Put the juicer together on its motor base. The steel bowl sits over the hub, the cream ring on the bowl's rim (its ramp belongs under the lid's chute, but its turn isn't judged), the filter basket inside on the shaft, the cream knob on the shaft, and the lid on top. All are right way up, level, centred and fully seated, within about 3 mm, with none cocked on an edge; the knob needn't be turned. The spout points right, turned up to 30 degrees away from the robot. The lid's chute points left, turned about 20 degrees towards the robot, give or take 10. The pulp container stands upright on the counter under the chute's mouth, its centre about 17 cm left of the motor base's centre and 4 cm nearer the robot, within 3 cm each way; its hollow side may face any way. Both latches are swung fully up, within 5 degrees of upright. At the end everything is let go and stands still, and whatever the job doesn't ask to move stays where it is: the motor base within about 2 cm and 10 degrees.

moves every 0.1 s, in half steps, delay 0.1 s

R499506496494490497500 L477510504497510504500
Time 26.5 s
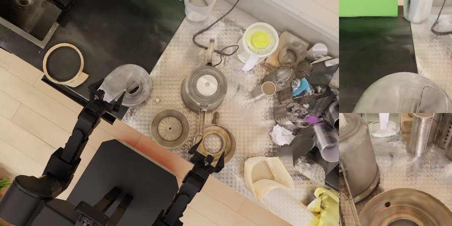C585 R545801239550536579585498447099e494812134 L444799301548534581585501448100e373812207

R497510491491482494500 L459520505494518509500
R507512483487478492493 L422530518497518518489
R503520480485476492494 L419540515493522517489
R503522480485480494500 L429540513493518517494
R503526482483480493496 L428536517495518515493
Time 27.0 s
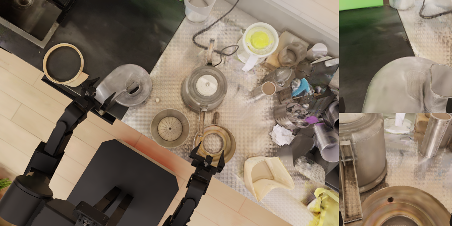C585 R544802238538539584592491463092e503809128 L434803302560541569574505432088e356806213

R503524482483478493500 L433536512494522513493
R505524483485480494500 L426540517493516517500
R503526482485480494500 L424538516494518515494
R497528483485476495500 L429540513492522515494
R503526482485480494500 L424542516491516517500
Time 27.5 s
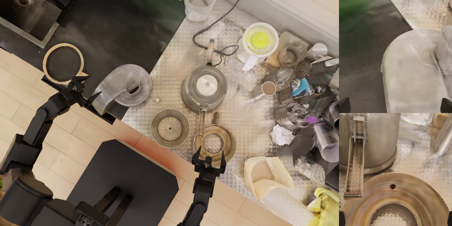C585 R544805235524547585597482483088e513804122 L421809304569549553556509418077e338793220

R505526481483480493491 L426538518492516515493
R499526484485476495491 L429540511492522515492
R505520485487480494495 L427540515493518517500
R506522485485482494500 L427542515491516517493
R502520488485478494500 L434544508490522515494
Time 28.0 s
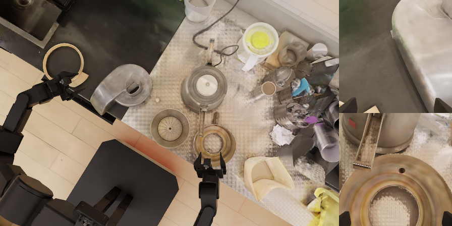C585 R544810231511556582597476503079e524796117 L405815307571559537539511408065e327779229

R508514489487480492500 L435542512490518515500
R510512489487480492492 L431532523494516515493
R504516486487476494492 L432534517494522515493
R508514489487480494495 L434534518492518515500
R510514487485482494500 L434532522492516515493
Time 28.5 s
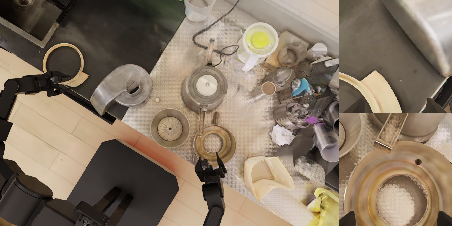C585 R543814228498564577592472525070e533789115 L390823309571569517517508402053e324768239

R504514488487476494500 L432534517494522515493
R508514487487480492500 L439528516492518511500
R512516486487482492492 L436524518492516511494
R506516487487476492492 L431532515494522515494
R512514488487480492495 L442526511492516513500
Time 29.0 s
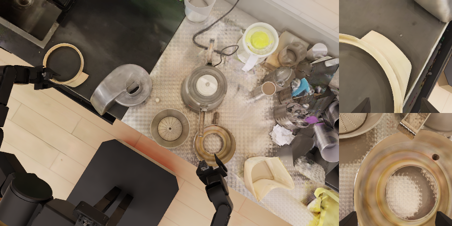C585 R541818225487572568584471546064e540783117 L375830312565576500495504400042e327759251

R516516486484480489500 L448522510494514513500
R509520481482474489500 L448524506494516513500e527468545
R512514490489484492500 L467516503494508509500
R516514488487484492491 L479508503499500508500
R509520481482474489491 L490502500
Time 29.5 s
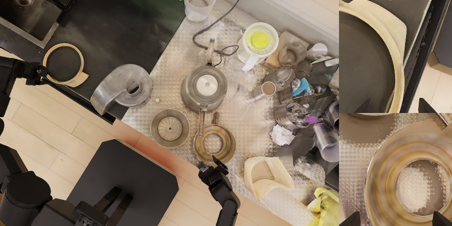C585 R541821222479580557571472565060e547777121 L366834314559580489483499401040e333752261

R515518482482470487491 L494502497
R515516482484472489500 L492502497
R512514488487484494500 L492502497
R514510490491488494500 L494502497
R510512487489484492500 L494502497
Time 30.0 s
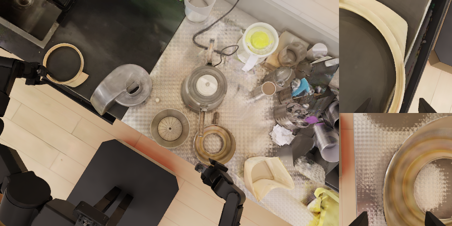C585 R541825218474587541553477582049e552773127 L365834314558581490484499401040e332752261

R512510488489484492500e525468520 L494502497
R511506494493488495500e526464516 L494502497
R517510484489488490494 L494504497
R512512486489486492494 L494502497
R505506493493490495500 L494502497
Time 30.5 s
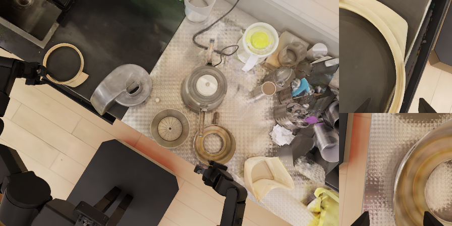C585 R542828216473591531540481590044e556769131 L365834314558581490484499401040e332752261

R508500501e511484508 L494502497
Re510486504 L494502497e501492504
R507498495 L494504497
R509496497 L489506494
R506496499 L496500501
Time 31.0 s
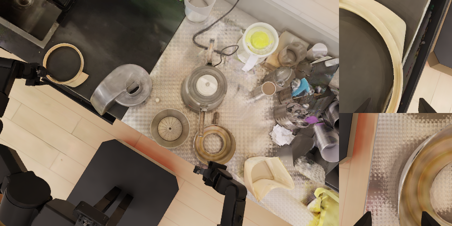C585 R542829215474592528537483591042e557767132 L365835313559580490485499401040e332751261

R506496499
R506496499
R506496499
R506496499
R506496499
R507498497
R505500497
hold
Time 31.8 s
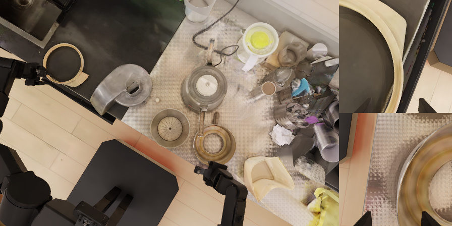C585 R542828215474592528537482591042e557767132 L365835314558581490484499401040e332751261

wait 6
R499516504
R497532508500496500500
R493528507
R482524513e505498519
R481522519e505496521
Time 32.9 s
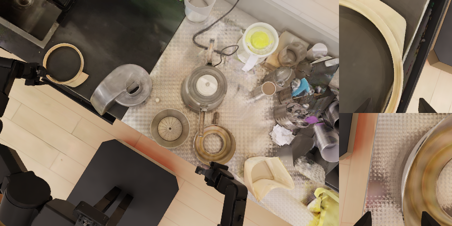C585 R544832215475593528536483592042e557767133 L365835314558581490484499401040e332751262

R489522506
R495520505
R492516509500498502500
R486516510
R483516516
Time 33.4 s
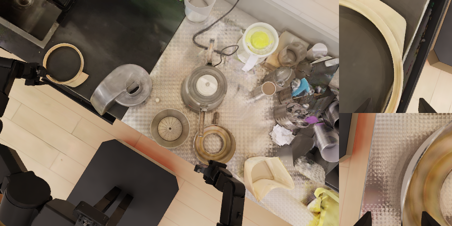C585 R543836216474593527535483592042e558766135 L365835314558581490484499401040e332751262

R481518515
R482518513
R484512512e500504512
R484508512e500502510
R487502508
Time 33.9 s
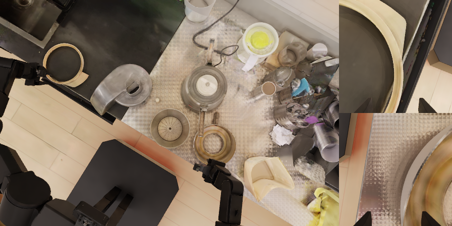C585 R543840217474593527535483592042e558767137 L365835314558581490484499401040e332751262

R489500508
R489500508
R489500508
R489500508
R489500508
R489500508
R489500508
R491500507
R489500508
R489500506
R489500508
R489500508
R489500508
R489500508
R489500508
R489500508
R491500507
R493500505
hold
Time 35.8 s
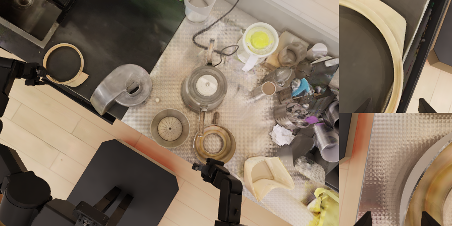C585 R541840218473592527535483592042e558768138 L365835314558581490484499401040e332751262

hold
hold
hold
hold
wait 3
R500500500500500500460
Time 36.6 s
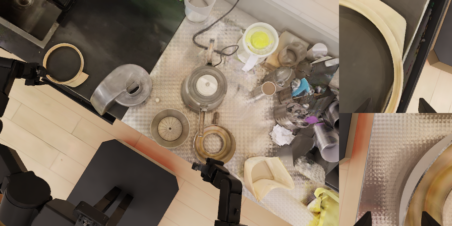C585 R541840218473592527535483592042e558768138 L365835314558581490484499401040e332751262

R500500500500500500460
R500498500500500500472
R500500498500500500492
R498500498500500500495
R501502496500498500495
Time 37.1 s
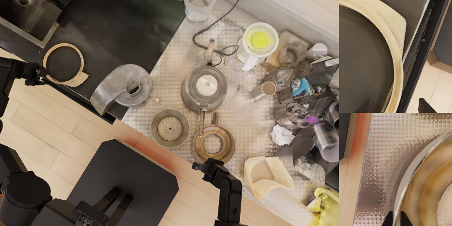C585 R541840218473592528535483592006e558768138 L365835314558581490484499401040e332751262

R499502496500498500495
R517490497
R533478495
R555460497499504496495
R573448498497510493495
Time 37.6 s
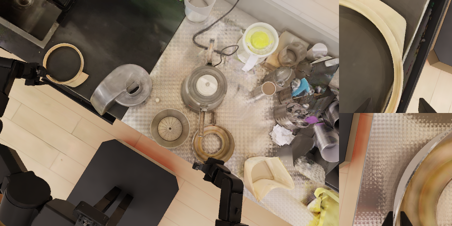C585 R541838219470592527534484593006e558767138 L365835314558581490484499401040e332751262

R554426505494526497495
R529404521494538497495
R504402525496538499495e518460491
R491408517492534499495e523444494
R491404517491530494495
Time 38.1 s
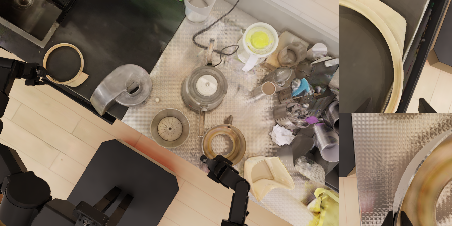C585 R545822221474593525559495580006e560762138 L365835314558581490484499401040e332751262

R484406526494530497495
R473410542498528498495
R471414552500530498495
R469426564504526499495
R460436571508520499495e509482556
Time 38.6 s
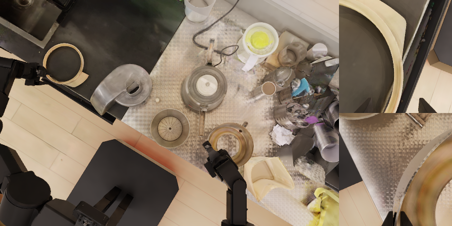C585 R543805229483596522583502555006e563756142 L365835314558581490484499401040e332751262

R465444569508518499495e511472556
R476446561505516495495
R473452567505518497495
R466454572506518499495
R478462549509510497495e507466548
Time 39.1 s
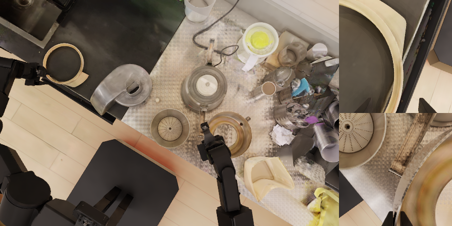C585 R536796245487596525593503535006e564754156 L365835314558581490484499401040e332751262

R488462547507512495495e509452544
R499460546499520492495
R490454565505522495495
R479464555508510499495e495468554
R486466550505512497495e498456550
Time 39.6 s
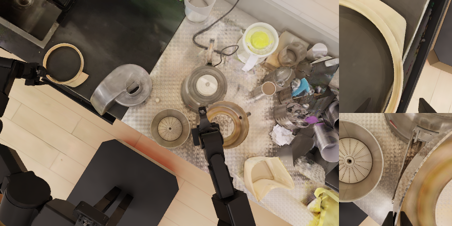C585 R531789258491595529598503521006e562750170 L365835314558581490484499401040e332751262

R504464551499524494495
R494458572505526495495
R484466552507512497495e489460553
R490470551505512497495e490450551
R507470556501524494495
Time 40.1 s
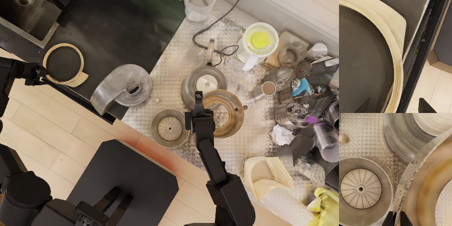C585 R526784270496596529600503505006e559743185 L365835314558581490484499401040e332751262

R497468579505528495495
R483472582505524497495
R491476582505524497495e457450576
R506478578503528494495e458442570
R512476575501528492495
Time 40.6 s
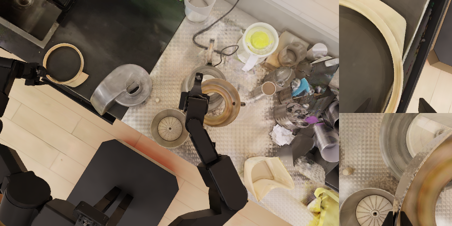C585 R523781287503596529598503482006e550736202 L365835314558581490484499401040e332751262

R507482582505528495495
R501490581503528496495
R508488552503518496495e458466544
R513490545503516494495e462466536
R522494542501518492495
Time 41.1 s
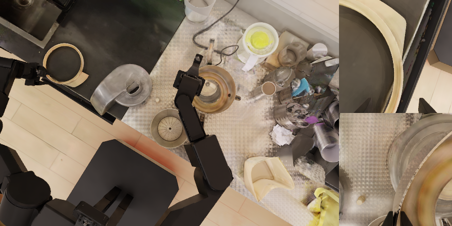C585 R521781302508596528593502464006e537731217 L365835314558581490484499401040e332751262

R512500551503516494495
R499498542503512496495
R509496534503512496495
R515498523503508496495
R514500516502506498495
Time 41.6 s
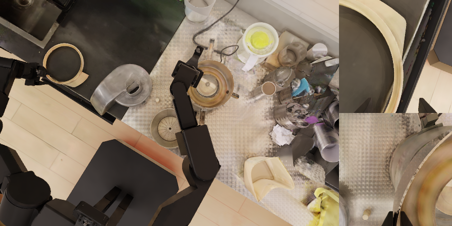C585 R520784311513596526589500454006e527729224 L365835314558581490484499401040e332751262

R510500514
R504504513
R500508510
R501512508e489494508
R503508507e491492507
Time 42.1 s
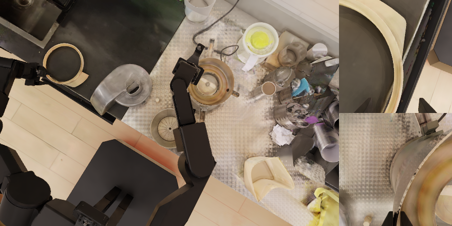C585 R521786313513596527588501453006e524730226 L365835314558581490484499401040e332751262

R510496504501502494495
R511484508503502494495
R509484506503500494495
R509484506503500494495
R509484508503498494495
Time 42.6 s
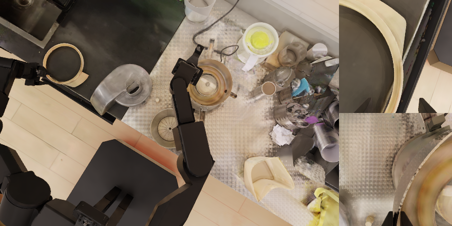C585 R520788313512596525588501452006e523730227 L365835314558581490484499401040e332751262

R507484507503498494495
R509484506503500494495
R509484506503500494495
R509484506503500494495
R509484506
R509484506
R509482506505500495495
R509484506
R505486505
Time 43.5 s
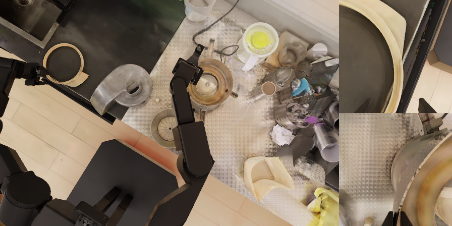C585 R521788314513596526588501452006e523729227 L365835314558581490484499401040e332751262

R506486503
R506486503
R506486503
R506486503
R506486503
R504488503
R504494501
R506498499
R506500499
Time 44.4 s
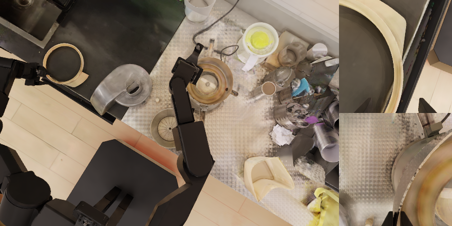C585 R520786314514595527588500453006e523729227 L365835314558581490484499401040e332751262

R506500499
R506500499
R504500499
R506500499
R504500499
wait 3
R502512500
R504524503501502496495
R504524501
R496534497
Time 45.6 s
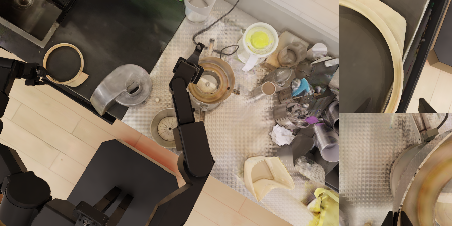C585 R522786315516594529588499453006e523729227 L365835314558581490484499401040e332751262

R494538497496502499495
R492538499496502497495
R486530500
R484528501
R486530502498502500495
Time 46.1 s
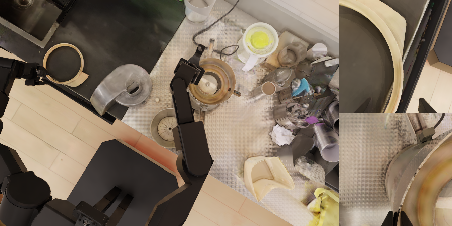C585 R523790315519594529587498451006e522731227 L365835314558581490484499401040e332751262

R488534500496502497495
R486536498
R486528500
R488520498
R488518498
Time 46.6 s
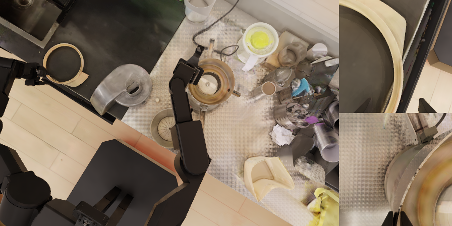C585 R523793315520594528587496451006e521732228 L365835314558581490484499401040e332751262

R486518500
R488516500
R488516500
R486516498
R486516500
R484516499
R484516499
R484516499
R484516499
R484516499
R484516499
R488514498
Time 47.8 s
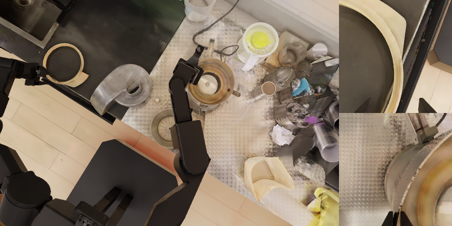C585 R523794315520594528587496451006e520732228 L365835314558581490484499401040e332751262

R496508499
R502504498
hold
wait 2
R500506500 L511514496
R500508500 L521528493
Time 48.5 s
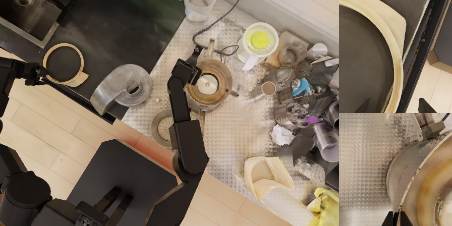C585 R522795315520594527587496451006e519733228 L364835314557581490484499401040e333751262

R500512500 L534534489
R498512500 L539540486
R498508500500502500525 L527536486
R498504500500500500525 L516528490
R493486493500500502520 L514526490
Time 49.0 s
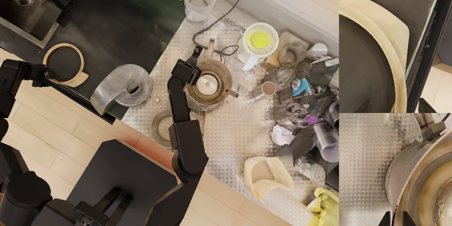C585 R522796315521594528587495451018e519734228 L370841313557581490483500401040e335755262

R490470488 L516528490
R487450490 L514522490
R498442486 L508514491
R504438476502498498500 L499508494
R499434469504496499500 L499508494
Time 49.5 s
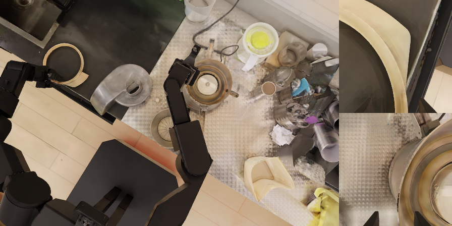C585 R519787313521594528586496450030e523730227 L372844313558581490483500401040e337758262

R497442469504496499500 L499508494
R501466454511492498508 L499506494
R505488434517490497508 L499508494
R507500416518486499505 L499506494
R496512437510488502500 L499508494
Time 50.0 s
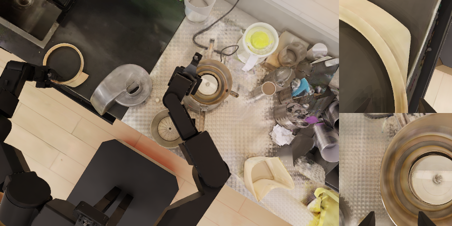C585 R522775304525589538587497451037e536726218 L372844313558581490484500401040e337758262

R486512437508488503507 L501508494
R491504432514488500507 L499506494
R506508414516488499500 L501506494
R507514434510494502500 L501506494
R492508436510490502507 L501506494
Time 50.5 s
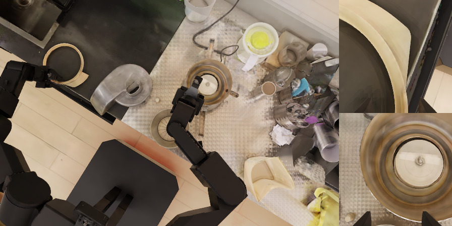C585 R523775289524583551591499458043e549732204 L372844313558581490484500401040e337758262

R493500430516488501507 L501506494
R506508410516490501500 L501506494
R509512433508494501500 L501506494
R498508437510490500506 L503506496
R505502432521490497506e529544418 L501506496
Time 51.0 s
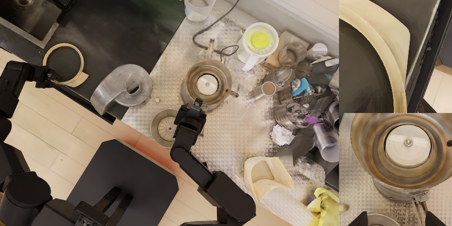C585 R524775276523574563593502464050e558738189 L372844312557581490484500401040e336758262

R515516409518490499500e536554390 L503506496
R517522408518490501500 L503506494
R518508416525486498500 L503506494
R517510430516490499500 L503504494
R527518431519492497505 L505504495
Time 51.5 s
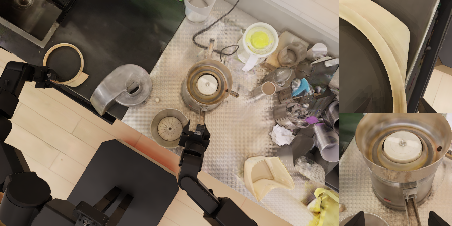C585 R527776260519557580597504475055e564747166 L372844312557581490484499401040e336758262

R529510436529486495505 L505504497
R532524438510496500500 L503504496
R537524447510498500500 L503504496
R524506461527488496500 L503506496
R542532450509498497500 L503506496
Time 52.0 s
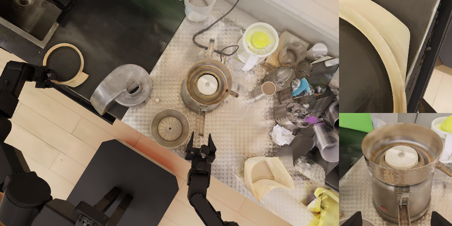C585 R531775250510534594599503488059e566749144 L372844312558581490484500401040e336758262

R547536457504502499500e494490434 L503504496
R535516473514498498500e492494448 L503504494
R542530464507502497500 L503504496
R541528470505502497500 L505504497
R532516479505500497500 L503504496
